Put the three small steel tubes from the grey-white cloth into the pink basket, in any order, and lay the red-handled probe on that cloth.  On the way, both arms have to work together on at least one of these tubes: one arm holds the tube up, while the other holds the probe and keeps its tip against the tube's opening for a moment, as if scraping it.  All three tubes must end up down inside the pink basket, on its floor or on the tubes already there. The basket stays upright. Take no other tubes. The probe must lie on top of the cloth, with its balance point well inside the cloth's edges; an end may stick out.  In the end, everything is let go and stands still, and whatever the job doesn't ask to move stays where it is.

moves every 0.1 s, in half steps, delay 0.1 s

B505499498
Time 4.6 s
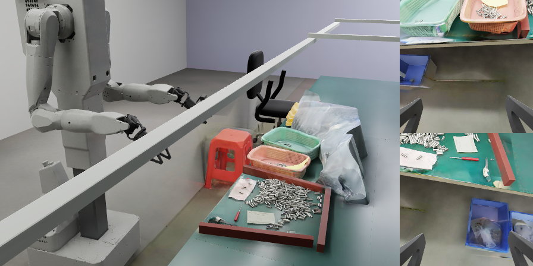C520 R464670633571562467469485406089e324641690 L513668766578559479465514408089e367641811 E500551

B509498498
B514497498
B518496498
B519495497
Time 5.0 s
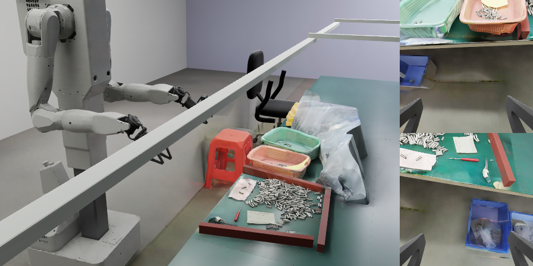C520 R466670632571562467469485406089e326641689 L515668765578559479464514408089e369641810 E500551

B520495497
B520494498
B519494498
B519494497
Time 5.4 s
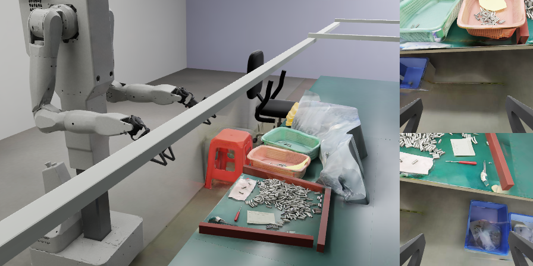C520 R469670629571562466468485406089e329641687 L519668762578559478464514408089e373641807 E500551

B519495497
B519495497
B520495497
B520495497
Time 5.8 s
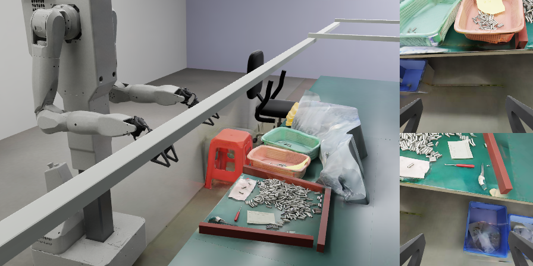C520 R473670626571562466468485407089e333641684 L523668758578559478463514408089e378641804 E500551

B520495498
B520495498
B519495498
B519495497
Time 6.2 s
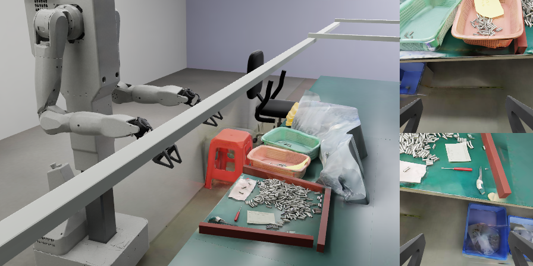C520 R477670622571562465467485407089e337641682 L528668755578559478463514408089e383641802 E500551

B519495497
B519495497
B520495497
B520495497
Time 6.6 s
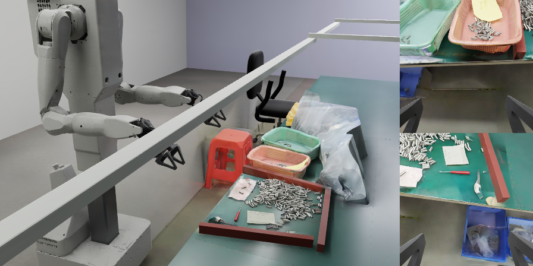C520 R480670619571562465467485407089e341641679 L532668751578559477462514408089e387641799 E500551

B520494497
B520494498
B519494498
B519495498
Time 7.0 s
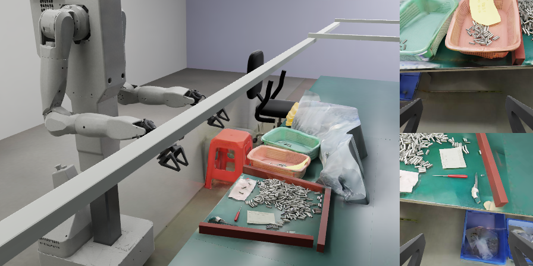C520 R484670616570562465466485407089e345641676 L536668747578559477462514409089e392641796 E500551

B519495497
B519495497
B520495497
B520495497
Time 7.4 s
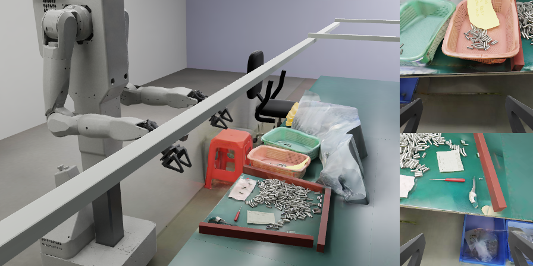C520 R487670612570562464466485407089e349641674 L541668744577559476461514409089e396641793 E500551

B520495497
B520495497
B519495498
B519495498
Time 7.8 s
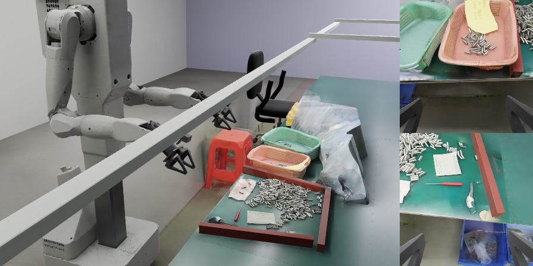C520 R491670609570562464465485407089e353641671 L545668740577559476461514409089e401641790 E500551

B519495497
B519495497
B520495497
B520495497
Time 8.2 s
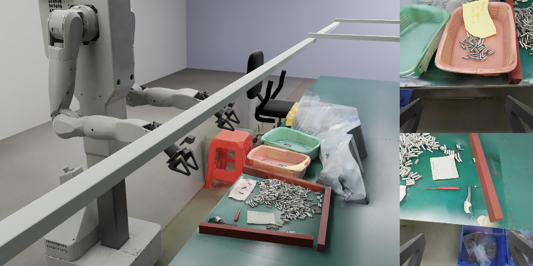C520 R494670605570562463465485408089e357641669 L549668736577559475460514409089e405641787 E500551

B520495497
B520495498
B520494498
B519494498
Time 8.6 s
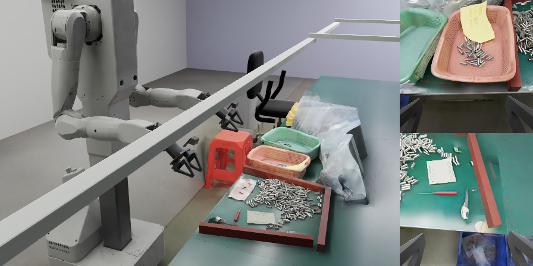C520 R498670602570562463464485408089e360641666 L553668732577559475460514410089e410641784 E500551

B519494497
B519495497
B519495497
B520495497
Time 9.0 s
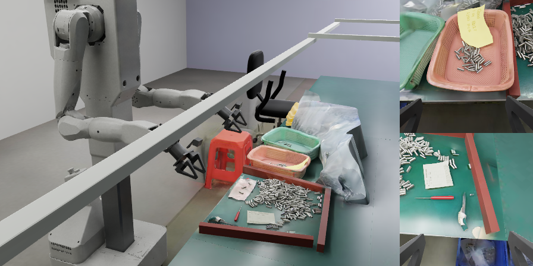C520 R501670598569562463464485408089e364641663 L557668728577559475459514410089e414641781 E500551

B520495497
B520495497
B520495498
B519495498
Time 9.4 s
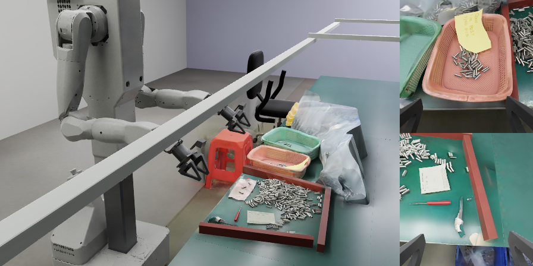C520 R504670595569562462463485408089e368641660 L562668725577559474459514410089e419641778 E500551

B519495498
B519495497
B520495497
B520495497
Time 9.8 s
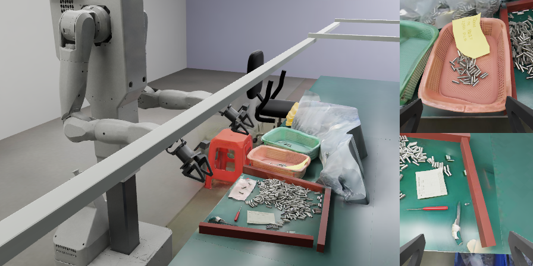C520 R508670591569562462463485408089e372641658 L566668721577559474458514410089e423641775 E500551

B520495497
B520495498
B519495498
B519495497
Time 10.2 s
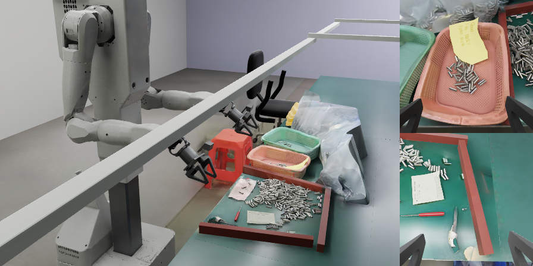C520 R511670588569562461462485409089e376641655 L570668717576559473458514410089e427641772 E500551

B519495497
B519495497
B520495497
B520495498
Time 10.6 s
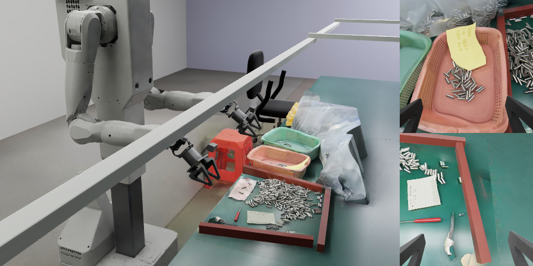C520 R515670584569562461462485409089e379641652 L574668713576559473457514411089e432641769 E500551

B520495498
B520495497
B520495497
B519495497
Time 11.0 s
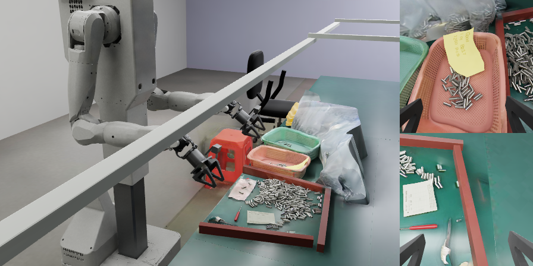C520 R518670581568562461461485409089e383641649 L578668709576559472457514411089e436641766 E500551

B519495497
B519494498
B519494498
B520495497
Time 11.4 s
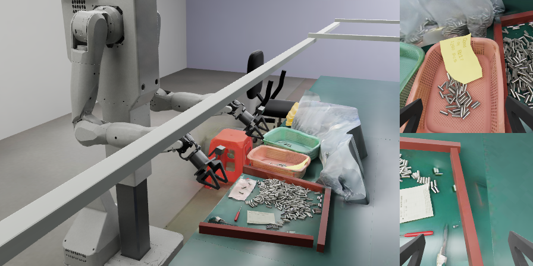C520 R521670577568562460461485409089e387641646 L582668705576559472456514411089e441641763 E500551

B520495497
B520495497
B520495497
B515496498
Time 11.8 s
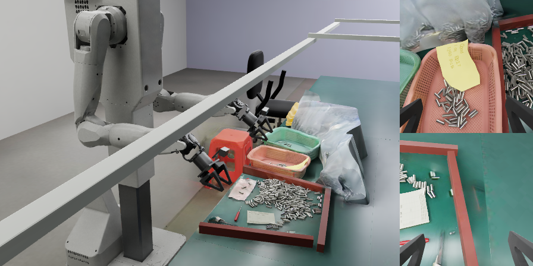C520 R525670573568562460460485410089e390641644 L586668701576559472456514411089e445641760 E500551

B510497499
B505498500
hold
hold
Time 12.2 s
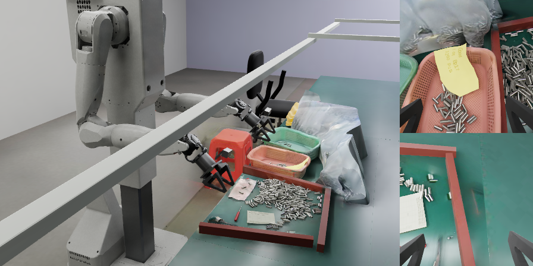C520 R527670572568562460460485410089e392641642 L588668699576559471456514412089e447641758 E500551

hold
R502502504500496500460 L496502495500502500460
R503502507501492502460 L490502489501502502460
R508504516502482504460 L482502475502504504460
R511506519502474504478 L472504462501506506472
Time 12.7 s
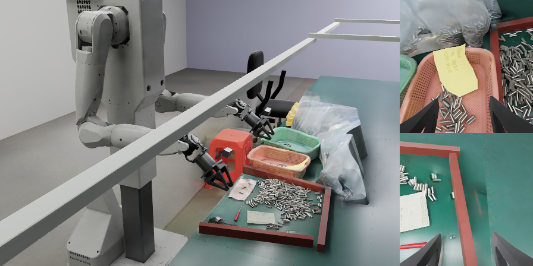C520 R527671574569562463464486408046e392641640 L588668698575559471455514412046e447641758 E500551

R512508521503468505494 L463508453501508506488
R515508522502464508500 L459510449501510506500
R516508521501462506500 L454514444502512508500
R517510518501462506500 L456514448502510510500
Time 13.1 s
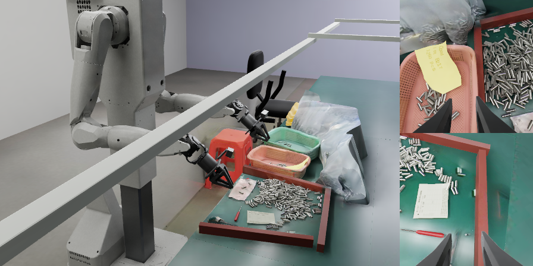C520 R530673581573566483488488401032e389639628 L581669689571562467449513415025e446641757 E500551

R516514515499464507500 L459512450502508508500
R516516517499464507500 L460510448502510508500
R516516517499464507500 L459514444502510508500
R516518515499464507500 L460516446502510508500
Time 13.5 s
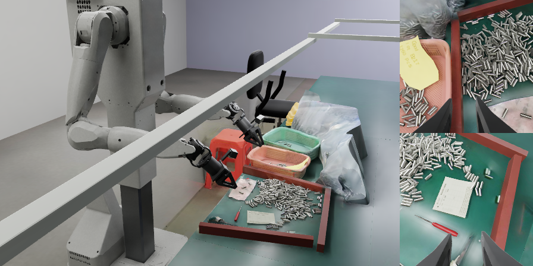C520 R533677588571570505516490402032e390634613 L572672678564567463442511419025e444641755 E500551

R516520510499464507500 L462516447502510508500
R514522507498464505500 L462518447502510508500
R515522504496464506500 L464522451502508508500
R513524505497464508500 L461524450502508508500
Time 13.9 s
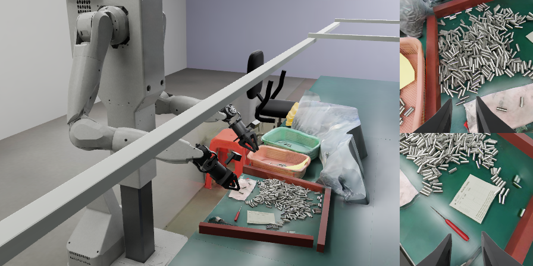C520 R535683594564573524543492410032e395630602 L564675668558570459436509423025e444642752 E500551

R515526504497464508500 L461528450502510508500
R516526501496464506500 L463530449502510508500
R513528500496464506500 L466536456503508507500
R513528500496464506500 L469538457503508507500
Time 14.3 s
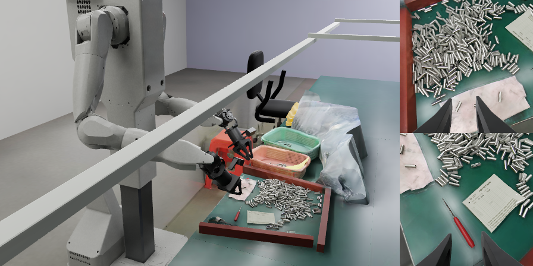C520 R537690597550577539566495425032e405625595 L556681658552574457431506428025e443642749 E500551

R513530499496464506500 L469542457502510508500
R513530499495464504500 L471546461502510508500
R513530500495464504500 L478550466503508507500
R513528505496466506500 L482552471503508505500
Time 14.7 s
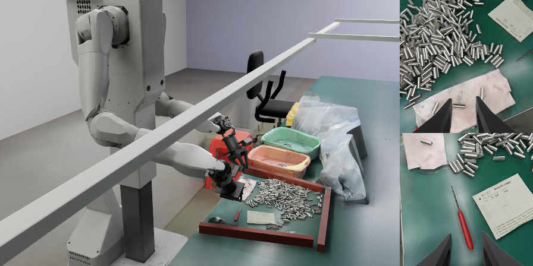C520 R537697597534580549584497446032e416622592 L550690651544578455426503433025e444641746 E500551

R514514502497480503500 L489532481500506504500
R513510499498484501500 L495528489500504504500
R505514502498480501500 L496530491502504504500
R501522497497482503500 L498528490501504502500
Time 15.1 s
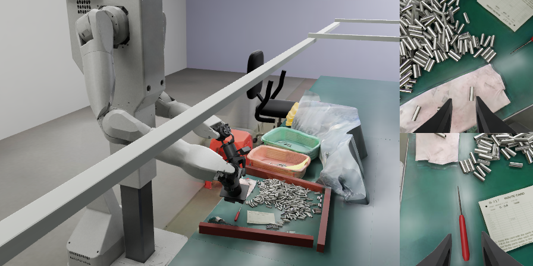C520 R538702599524582552592498461032e426620594 L548698647540580454424501436025e446641745 E500551

R506510499499488503500 L496522491
R507506501498490501500 L497518495501504502500
R505506502498492501500 L498516496
R504506505498492501500 L500514496
